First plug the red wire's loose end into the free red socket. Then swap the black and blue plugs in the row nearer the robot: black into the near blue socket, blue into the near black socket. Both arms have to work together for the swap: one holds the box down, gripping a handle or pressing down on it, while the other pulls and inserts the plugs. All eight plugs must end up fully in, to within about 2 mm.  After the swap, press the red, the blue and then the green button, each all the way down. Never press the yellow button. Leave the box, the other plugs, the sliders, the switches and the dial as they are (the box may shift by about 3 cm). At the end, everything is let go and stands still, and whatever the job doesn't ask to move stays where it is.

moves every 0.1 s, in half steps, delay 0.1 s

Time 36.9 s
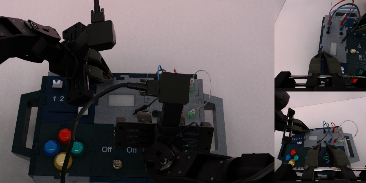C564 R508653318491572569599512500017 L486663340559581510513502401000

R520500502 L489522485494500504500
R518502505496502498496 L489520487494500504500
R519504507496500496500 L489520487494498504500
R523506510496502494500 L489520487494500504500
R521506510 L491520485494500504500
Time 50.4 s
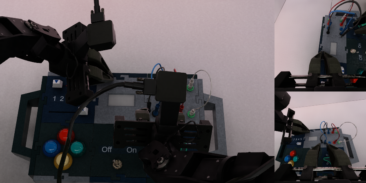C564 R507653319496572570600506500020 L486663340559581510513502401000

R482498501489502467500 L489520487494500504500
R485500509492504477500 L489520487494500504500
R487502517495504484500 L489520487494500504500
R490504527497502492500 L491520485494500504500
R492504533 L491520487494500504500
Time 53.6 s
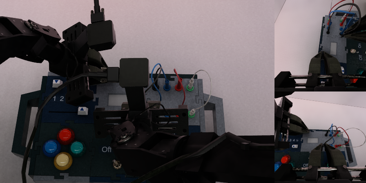C564 R505655324507573568600492498006 L486663340559581510513502401000

R535482481511498511495 L489520487494500504500
R531490484507496508495 L489520487494500504500
R525496490504498504495 L489522485494500504500
R520498498 L491520485494500504500
R516502505 L491520485494500504500
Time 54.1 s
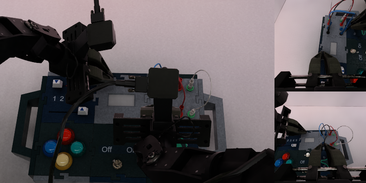C564 R510653321502570572600499499006 L486663340559581510513502401000

R517504509 L489520487494500504500
R515504511 L489520487494500504500
R515504511 L489520487494500504500
R515506509 L489520487494500504500
R512506503 L491522485494500504500
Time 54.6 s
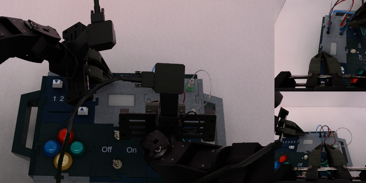C564 R512653324501569572600500499006 L486663340559581510513502401000

R508504499 L491520485494500504500
R508506495 L489520487494500504500
R508506495 L489520487494500504500
R506504496 L489520487494500504500
R506504496 L491520487494500504500
R506504498 L491520487494500504500
R504502498 L489520487494500504500
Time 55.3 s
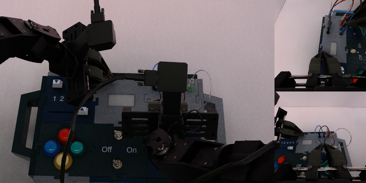C564 R512654324502569572600499499006 L486663340559581510513502401000

L489520487494500504500
L489520487494500504500
L489520487494500504500
L491520485494500504500
R502502500 L491520487494500504500
R504504500 L489520487494500504500
R504506498498502498495 L489522487494500504500
R504508498 L489520487494500504500
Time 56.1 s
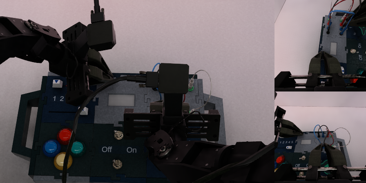C564 R513654324502570572600499498006 L486663340559581510513502401000

R502508498 L491522485494500504500
R498508500 L491520485494500504500
R500510500500500498495 L489520487494500504500
R500510500 L489520487494500504500
R502510500498500496495 L489520487494500504500
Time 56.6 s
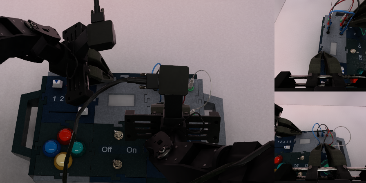C564 R514656324503570571600497498006 L486663340559581510513502401000

R502510500 L491520487494500504500
R504508500 L491522485494500504500
R504508500 L489522485494500504500
R500500500500500500495 L489520487494500504500
R500500500 L489520487494500504500
L489520487494500504500
L491520485494500504500
R502508498 L491520485494500504500
R500514498 L489520487494500504500
R502520498 L489520487494500504500
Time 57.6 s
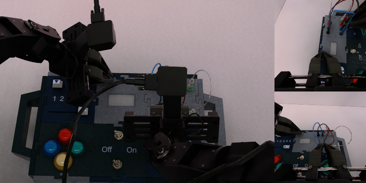C564 R514657324504570571600497498006 L486663340559581510513502401000

R504522496 L489522485494500504500
R506522496 L491522485494500504500
R504522496 L491520485494500504500
R506524494 L489520487494500504500
R506520494 L489520487494500504500
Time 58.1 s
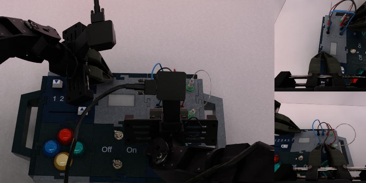C564 R514659324503569572600497499006 L486663340559581510513502401000

R506516496 L489520487494500504500
R508516495 L491522485494500504500
R508516495 L491520485494500504500
R506516496 L489520487494500504500
R506516496 L489520487494500504500
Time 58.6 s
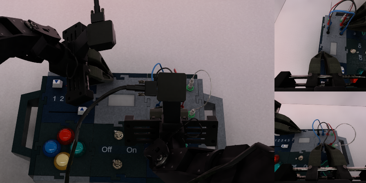C564 R513659324503569572600497499006 L486663340559581510513502401000

R508516495 L489520487494500504500
R506516496 L491520485494500504500
R506516496 L491520485494500504500
R504508498 L489520487494500504500
R502500500 L489520487494500504500
R502500500496502500514 L489522485494500504500
R504504500496504500509 L491520487494500504500
R502504502498502500505 L489520487494500504500
L489520487494500504500
L489520487494500504500
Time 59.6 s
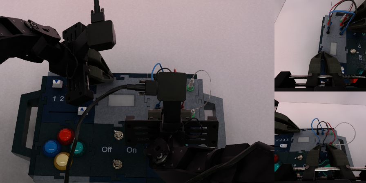C564 R514660323504570571600496498014 L486663340559581510513502401000

L491520487494500504500
R497486488 L491520485494500504500
R496472474 L491520487494500504500
R503454462500496504512 L487480483494500504500
R512444453500492504512 L484442477494500504500
R523440454500490504530 L473442458
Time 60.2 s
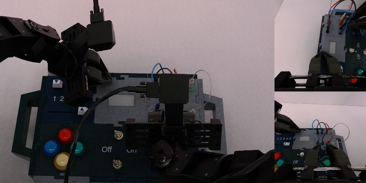C564 R515653319502570571600497500025 L485660338557582508514500401000

R527442456500488504524 L461462441500502504500
R525452462500488504513 L459484439498500506500
R523456464498488504522 L455492435496498506500
R525456464498488504521 L451496432496498506500
R523460466498488504512 L453498431498498506500
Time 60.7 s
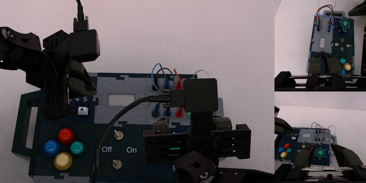C564 R521641311494570571600500509066 L477654325554584507511501401000

R516476475500492502500 L464500455
R505492486 L469508460
R501502492 L471514462496496502500
R498504494 L471514464496496502500
R500504496 L476514472
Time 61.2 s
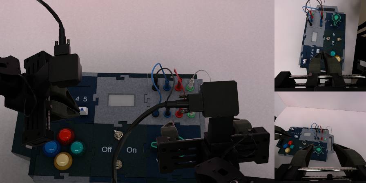C564 R523638309491570571599501511068 L471654316553585507512501401000

R498504496 L480516477
R498504496 L485518481
R498502496 L485520483
R500504498 L485518485
L485518487
